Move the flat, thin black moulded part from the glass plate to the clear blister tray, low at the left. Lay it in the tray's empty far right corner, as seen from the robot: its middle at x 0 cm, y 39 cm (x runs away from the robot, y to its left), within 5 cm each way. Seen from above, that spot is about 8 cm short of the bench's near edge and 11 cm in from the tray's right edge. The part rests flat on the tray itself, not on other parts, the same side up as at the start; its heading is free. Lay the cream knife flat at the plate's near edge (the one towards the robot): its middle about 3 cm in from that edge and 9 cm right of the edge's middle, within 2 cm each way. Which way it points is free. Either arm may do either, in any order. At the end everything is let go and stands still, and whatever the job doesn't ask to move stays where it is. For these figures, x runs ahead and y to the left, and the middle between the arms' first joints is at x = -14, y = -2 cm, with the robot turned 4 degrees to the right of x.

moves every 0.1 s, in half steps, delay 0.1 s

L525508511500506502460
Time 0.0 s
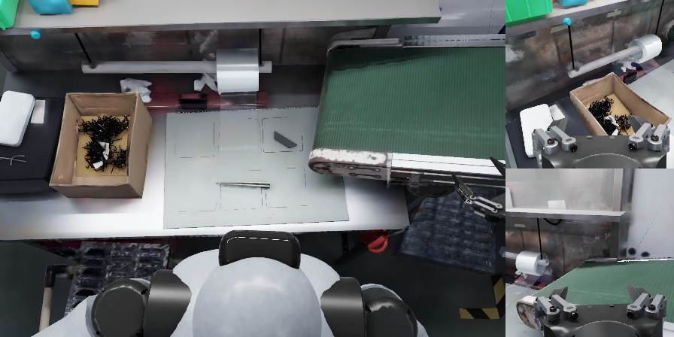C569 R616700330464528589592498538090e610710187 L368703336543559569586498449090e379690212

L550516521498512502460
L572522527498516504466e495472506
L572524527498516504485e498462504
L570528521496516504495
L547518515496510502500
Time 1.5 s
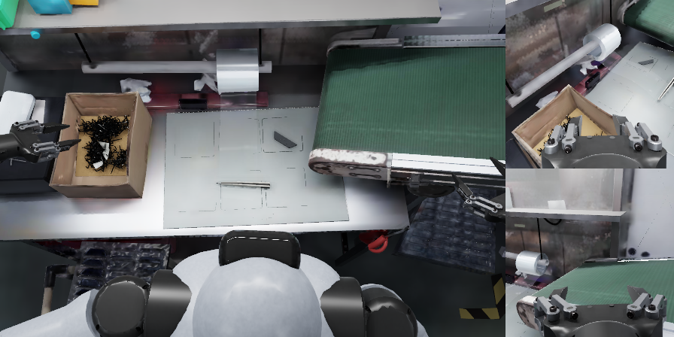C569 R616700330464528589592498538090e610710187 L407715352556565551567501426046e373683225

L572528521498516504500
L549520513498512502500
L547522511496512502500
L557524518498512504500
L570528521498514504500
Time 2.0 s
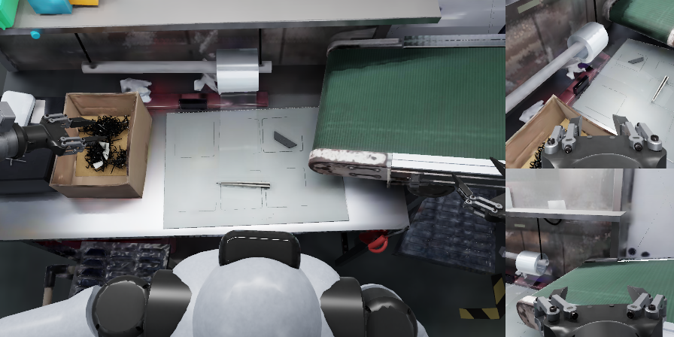C569 R616700330464528589592498538090e610710187 L420720356559567544559501419046e370684234

L549520511498510502500
L547522509498510502500e492512539
L555526515498512504500e491514549
L573528517498516504500
L547518511498510502500
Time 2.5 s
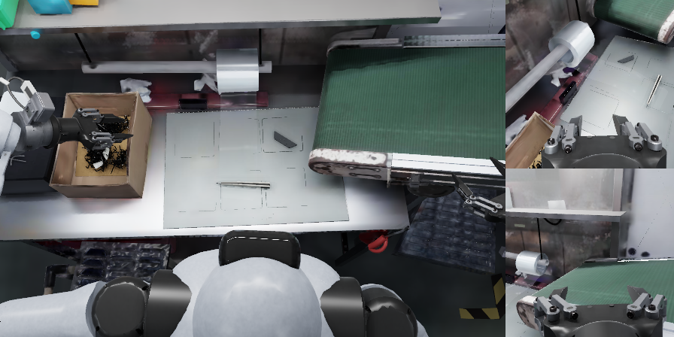C569 R616700330464528589592498538090e610710187 L434726361562569537550502413046e368685245

L547520511498510502500
L557526516498512504500
L569532515498516504500
L545522509498510502500
L545524509498510502500
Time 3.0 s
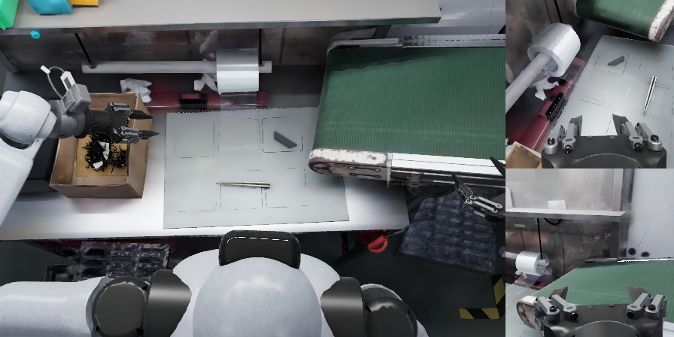C569 R616700330464528589592498538090e610710187 L448731364564571530541502409046e367686258

L555528514498510504500
L567534515498514504500
L543522508498510504500
L543524508498508504500
L553528513500510504500
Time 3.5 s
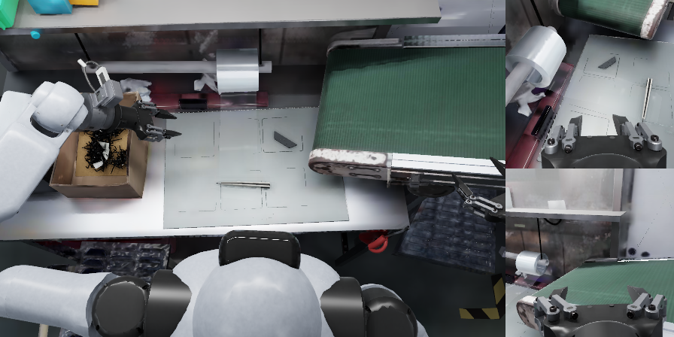C569 R616700330464528589592498538090e610710187 L460737367564573523532502405046e368686271

L567534513498514504500
L543524508498508502500e512486545
L541524510498508502500e514482544
L549528513500510504500
L567532513500512504500
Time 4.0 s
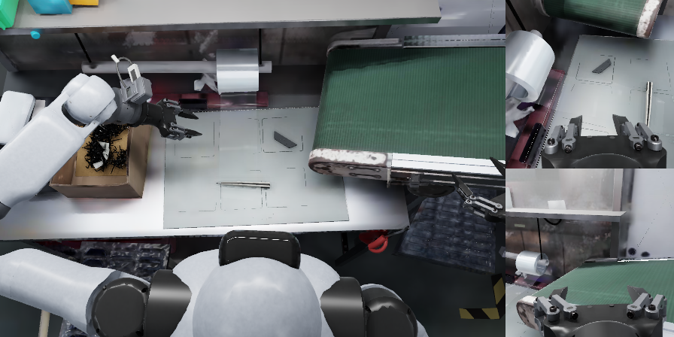C569 R616700330464528589592498538090e610710187 L474743370564575517524502403046e372685284

L543524508498508502500
L542526506498508504500
L551530511498510504500
L565536509498514504500e537486570
L539526510500508502500e526480545
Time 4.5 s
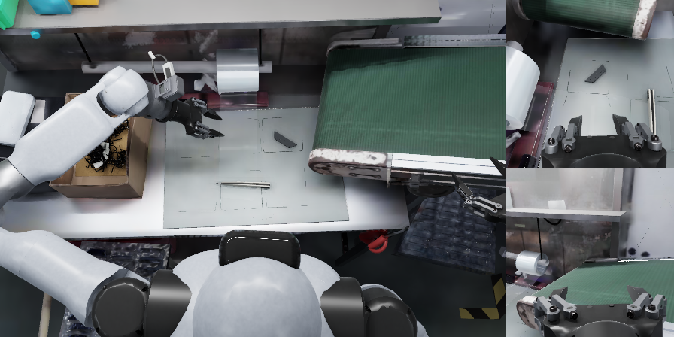C569 R616700330464528589592498538090e610710187 L488750372563577510514501401046e378686299

L539526510500506504500
L551530511500508504500
L566536507498512504500
L539526508498508504500
L541526510500508504500e538484544
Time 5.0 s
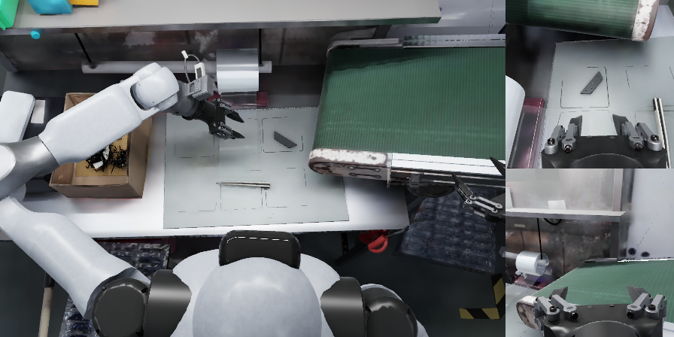C569 R616700330464528589592498538090e610710187 L501757374562579505506501400046e387684312

L553532511500510504500e549482551
L560536508500512504500
L539524510500506504500
L531522509500504504500
L531522507500506502500
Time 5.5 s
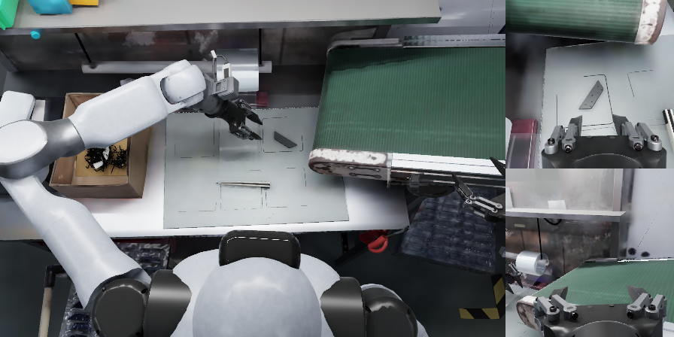C569 R616700330464528589592498538090e610710187 L513763376560580500498501400046e397682322

L530522505498506502500e535484528
L522518504e532478523
L515512508502502502500
L514510505500504502500
L512508505
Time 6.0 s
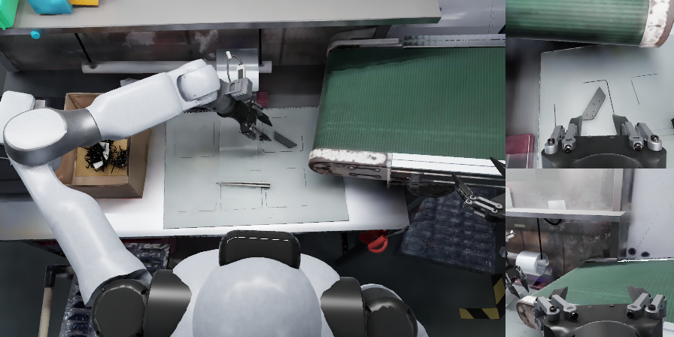C569 R616700330464528589592498538090e610710187 L519767377559581497494500400046e404680328

L510508505
L508508501500502500500e515486508
L510508501e517482510
L508508505
L506504505
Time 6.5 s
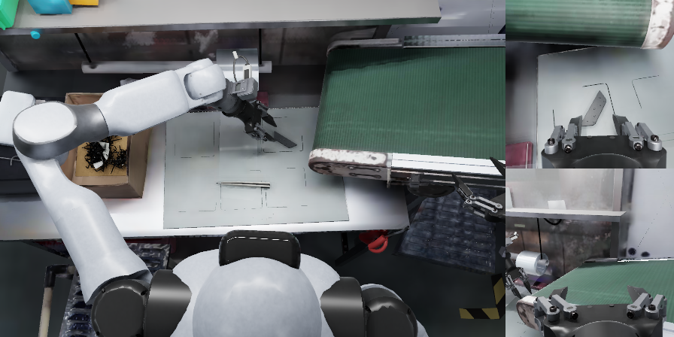C569 R616700330464528589592498538090e610710187 L522768377558581495492500400046e408678330

hold
hold
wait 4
L502506500500502502500
L504508498
L506510499
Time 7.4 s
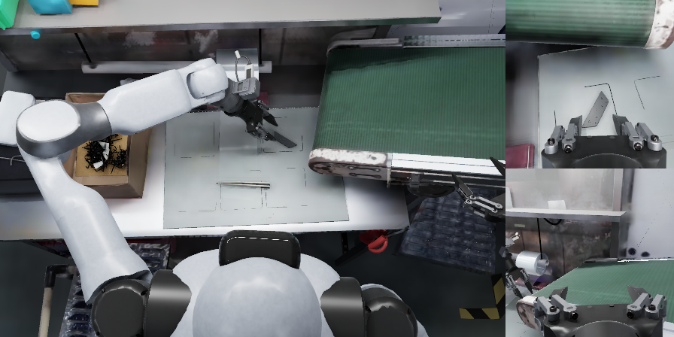C569 R616700330464528589592498538090e610710187 L523769378558581495492500400046e409678331

L506510499500504500500
L508512499
L506510499e513490507
L506510499e513490507
L504508500500504502500
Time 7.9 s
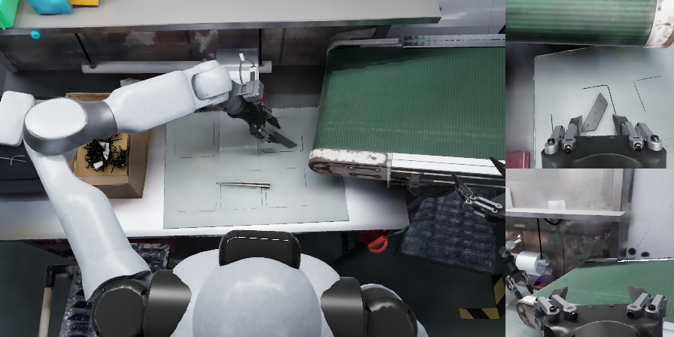C569 R616700330464528589592498538090e610710187 L525771377558581494490500401046e412678332

L506508501
L506508503
L506510501502502500500
L506510499
L506510497500504500500
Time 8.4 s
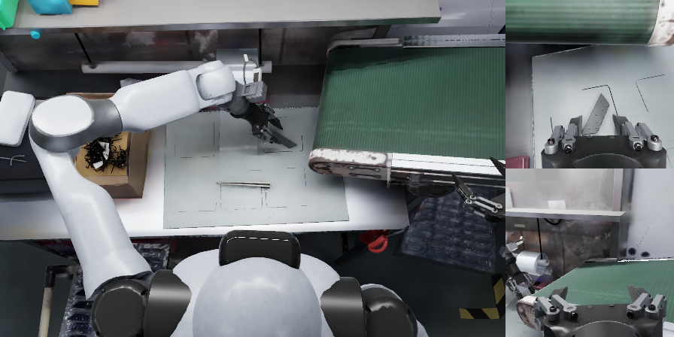C569 R616700330464528589592498538090e610710187 L526773377557582493488500401046e414678334

L506510497
L506510499
L506510499
L508512501500504500500
L506510501
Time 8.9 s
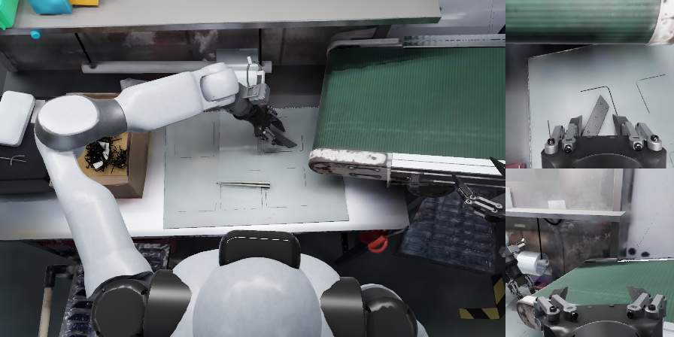C569 R616700330464528589592498538090e610710187 L528775377557582492486500401046e416679335

L504510500
L502512498
L502512498
L502512498
L502512500
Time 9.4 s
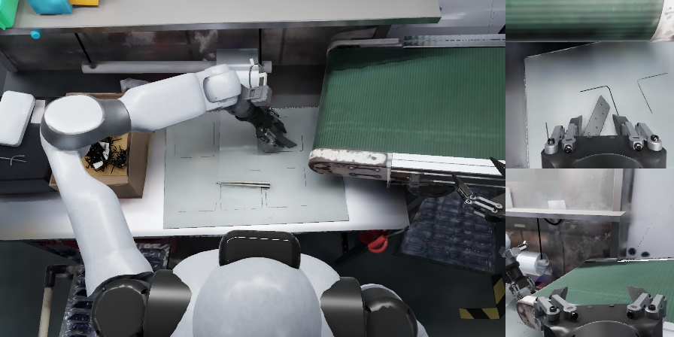C569 R616700330464528589592498538090e610710187 L529778377557582491485500401046e418680335

L500512500
L498512500
L498512500
L500500500
hold
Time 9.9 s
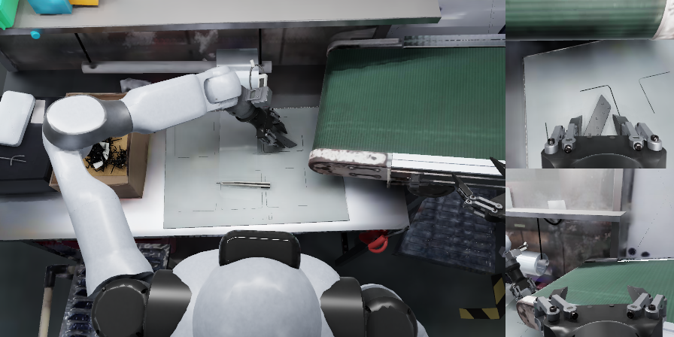C569 R616700330464528589592498538090e610710187 L530779377558581491485500401046e418681336

hold
hold
L500500500500500500486
L500500500500500500486
L500500500500500500460
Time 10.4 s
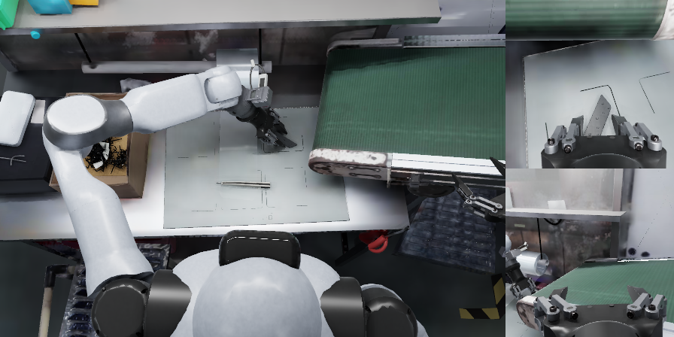C569 R616700330464528589592498538090e610710187 L530779377557582492485500401038e418681336

L500500500500500500465
L500500500500500498474
L500500500500500498474
L500500500500500500474
L500488500
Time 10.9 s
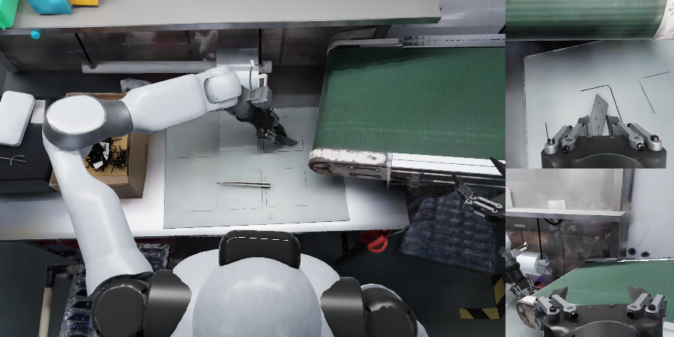C569 R616700330464528589592498538090e610710187 L530779377558581491485500401026e418681336

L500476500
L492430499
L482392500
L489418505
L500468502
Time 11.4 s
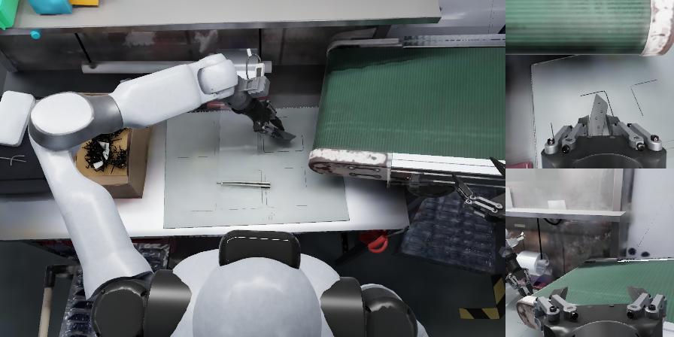C569 R616700330464528589592498538090e610710187 L527766377557582491485500401017e415675334

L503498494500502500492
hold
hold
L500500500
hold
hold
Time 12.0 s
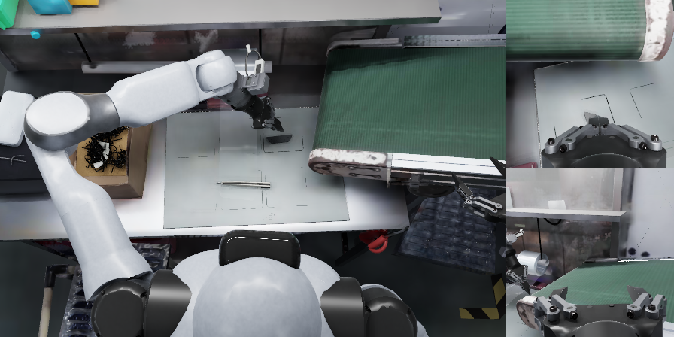C569 R616700330464528589592498538090e610710187 L527764377557582491484501401000e414674333

hold
L492504501500492502540
L486508501500484504540
L480510500499478506538
L480508498499478506518
L484506496500482504506e491478491
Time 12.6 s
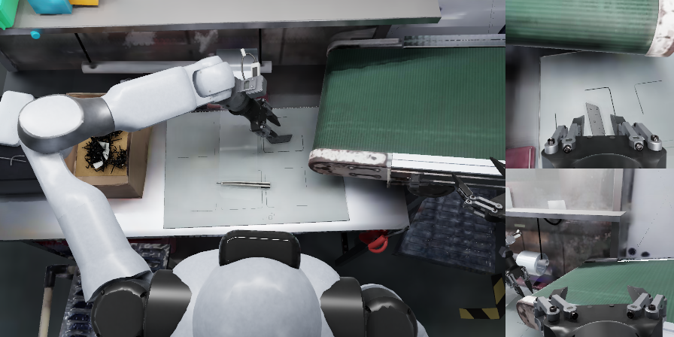C569 R616700330464528589592498538090e610710187 L524766377555584498496500400042e412673332

L492502497500490502500e502468496
L490506499502492504500
L490506499500490504500
L488506497500490504500
L488506501500490504500e506470497
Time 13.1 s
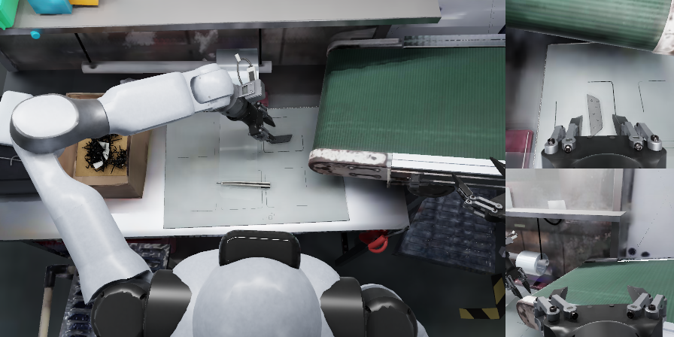C569 R616700330464528589592498538090e610710187 L521768377552585504507500400045e410670330

L490504499500490502500e510460497
L488506503502492504500
L492504499
hold
hold
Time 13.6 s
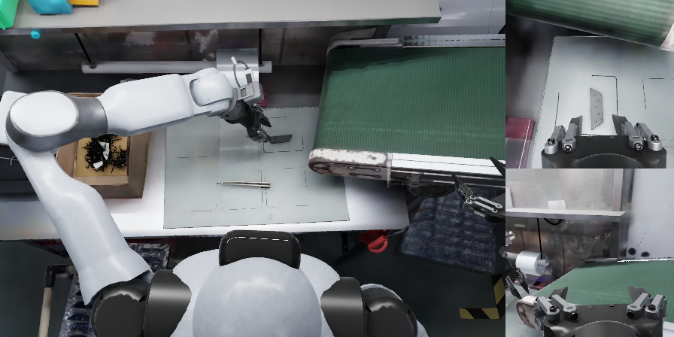C569 R616700330464528589592498538090e610710187 L519769377550586507513500401045e411665330

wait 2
L504504500
L506508501
L508510501
L508510503e525474507
L510510503e531466507
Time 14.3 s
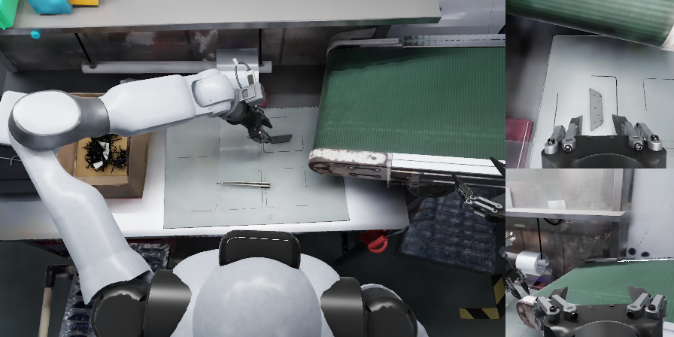C569 R616700330464528589592498538090e610710187 L521770377550586507513500401045e412665330

L503510506
L503510506
L506510505
L508512503500498500500e521484506
L508510503e525480507
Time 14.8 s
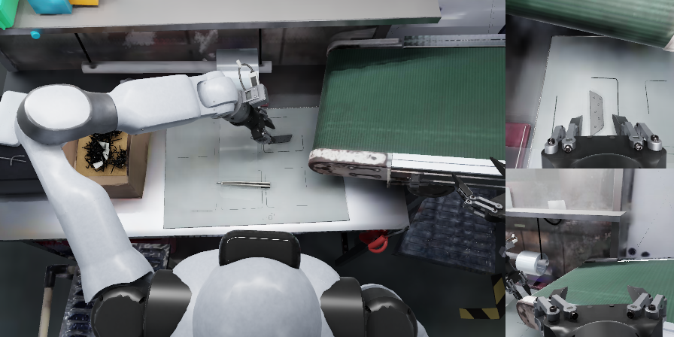C569 R616700330464528589592498538090e610710187 L522772377550586507514500401045e417662332

L504508504
L505508507
L508510505
L510512503e520492506
L510510503e521490506
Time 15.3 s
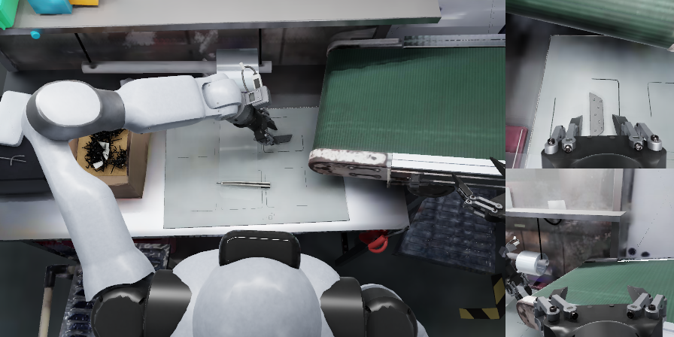C569 R616700330464528589592498538090e610710187 L524774377550586507514500401045e421660333

L506508505
L505508507
L508508505
L506512503
L506512503
